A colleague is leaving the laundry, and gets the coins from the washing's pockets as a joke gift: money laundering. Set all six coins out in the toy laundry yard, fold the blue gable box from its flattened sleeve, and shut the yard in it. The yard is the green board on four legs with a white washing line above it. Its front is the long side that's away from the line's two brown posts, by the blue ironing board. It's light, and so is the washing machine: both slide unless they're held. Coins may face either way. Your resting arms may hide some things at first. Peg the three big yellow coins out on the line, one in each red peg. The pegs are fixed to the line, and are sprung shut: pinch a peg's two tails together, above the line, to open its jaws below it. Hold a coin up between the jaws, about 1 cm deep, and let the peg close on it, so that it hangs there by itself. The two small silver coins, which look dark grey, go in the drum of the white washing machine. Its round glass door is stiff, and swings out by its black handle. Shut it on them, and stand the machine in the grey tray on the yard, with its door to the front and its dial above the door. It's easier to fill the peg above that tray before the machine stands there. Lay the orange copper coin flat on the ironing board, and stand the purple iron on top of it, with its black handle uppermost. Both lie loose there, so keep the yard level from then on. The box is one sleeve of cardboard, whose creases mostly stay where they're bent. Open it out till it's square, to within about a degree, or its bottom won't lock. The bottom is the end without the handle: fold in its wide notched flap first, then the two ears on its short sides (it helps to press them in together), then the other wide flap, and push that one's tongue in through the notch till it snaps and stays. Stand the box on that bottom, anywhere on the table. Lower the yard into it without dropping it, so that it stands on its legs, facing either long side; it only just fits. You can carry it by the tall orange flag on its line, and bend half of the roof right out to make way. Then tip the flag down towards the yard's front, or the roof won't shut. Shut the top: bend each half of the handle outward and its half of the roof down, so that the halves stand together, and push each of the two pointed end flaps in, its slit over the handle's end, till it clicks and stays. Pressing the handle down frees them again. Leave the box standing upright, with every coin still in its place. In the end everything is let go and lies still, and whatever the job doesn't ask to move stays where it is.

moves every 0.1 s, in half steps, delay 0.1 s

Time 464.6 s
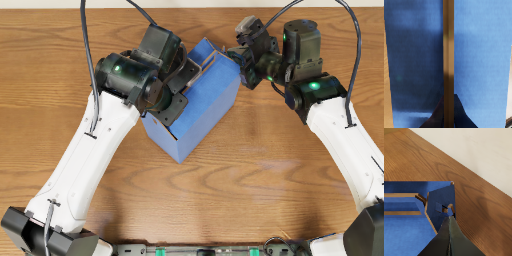C571 R519658349435549558566500575000 L488663318521595524576500435005

R486496489499494503500
R486496489499494503500
R486496489499494503500
R486496489499494503500
R486496489499494503500
R490498494
R495498498
R499500503
R503500505
R503500505499494503500
R503500505
R503500505
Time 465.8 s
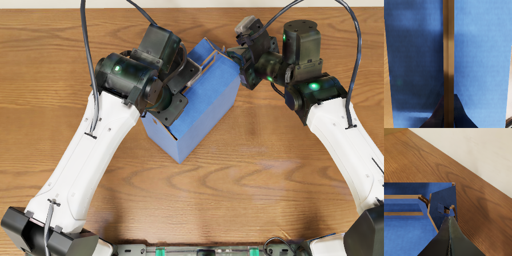C571 R519658349434549558566500575000 L488663318521595524576500435005

R503500505
R502500508
R502502508
R503502507
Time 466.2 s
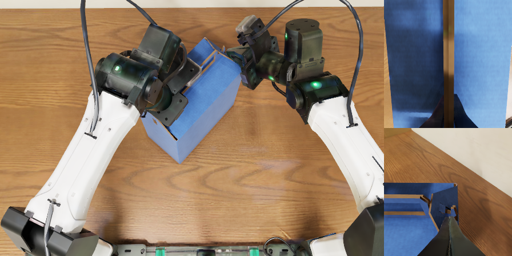C571 R519657348432548556564501577000 L488663318521595524576500435005

R503502507
R503502507
R503502507
R503502507
R503502507
R503502507
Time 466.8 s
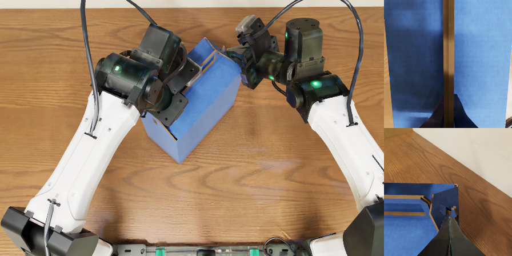C571 R519657348431548555563502578000 L488663318521595524576500435005

R505502506
R505502506
R507502506
R507502506
R507502506
R507502506
R507502506
R506502504
R506502504
R506502504
R506502504
R506502504
R506502504 L500500500500500500518
R504502505 L500500500500500500518
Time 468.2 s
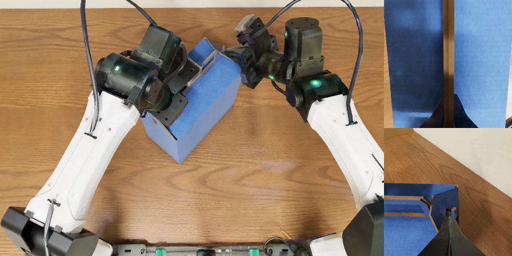C571 R518657349431548555563502578000 L488663318521595524576500435007

R504500505 L499500498498500501512
R504498505 L498502496
R504498505 L500502496
R504498505 L498502496
R504498505 L498502496
R504498505 L498502496
R504498505 L498476496
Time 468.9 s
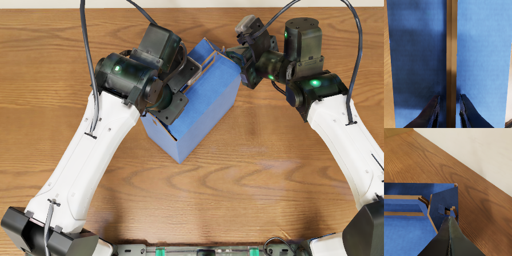C571 R518658349431548554563502578000 L488663319521594525577500436022

R504498503 L499450498500502500500
R504498503 L501424502511502490500
L497418499520502482500
L489428485526502476500
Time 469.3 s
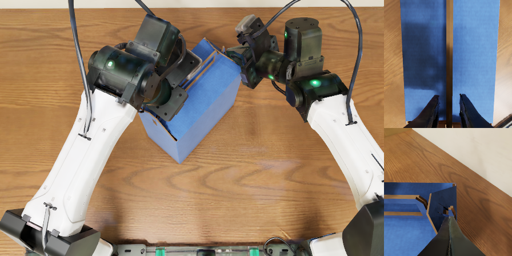C571 R519658349432548555563501577000 L488656319523593527577500436022

L480422476533502471500
L471442458533504471500
L469470453529504473500
L468494451526506475500
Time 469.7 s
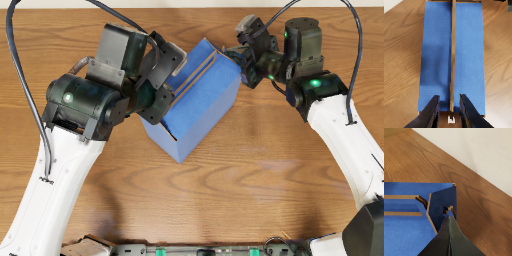C571 R519658349432548555564501577000 L485643317537580547578501437022

L468500451524508475500
L467508449524510475500
L468512447526510475500
L475534448519510480500
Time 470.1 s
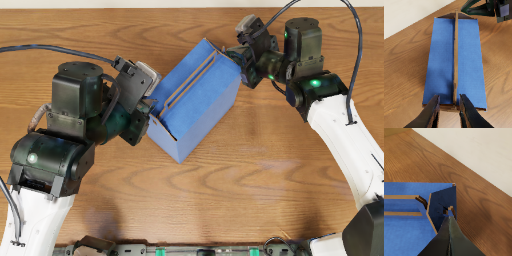C571 R519658349432548555564501577000 L478640311548563562579500439022

L485548454511512486500
L494548469502512495500
L497548479497510499500
L498544486498508501500
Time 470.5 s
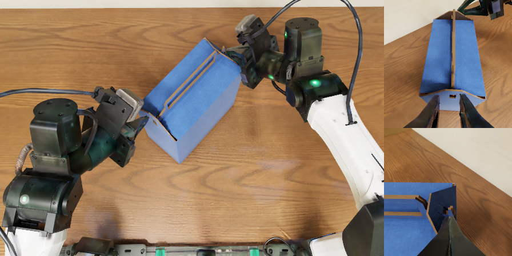C571 R519658349432548555564501577000 L475645305554553566578499437022

L496544486498506501500
L497538488
L499534494
L503530496
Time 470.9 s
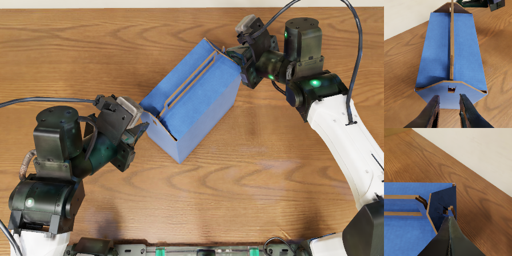C571 R519658349432548555564501577000 L474650304555553565577498437022

L504530498
L504530498
L504532498
L503526496
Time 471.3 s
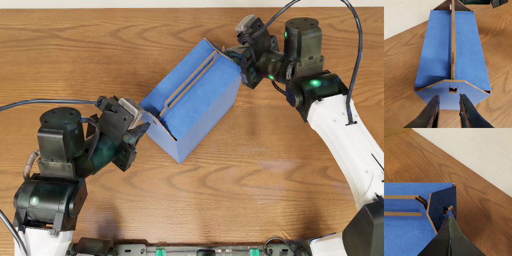C571 R519658349432548555564501577000 L475652305555552565577498436022

L502522495
L502518495
L502516495
L502516495
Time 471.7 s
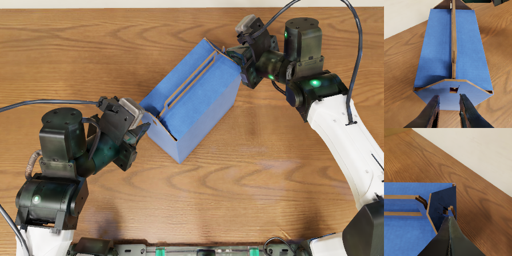C571 R519658349432548555564501577000 L475653305555552565577498436022

L502516495
L502516495
L500516496
L500514496
L498508496
L499508498
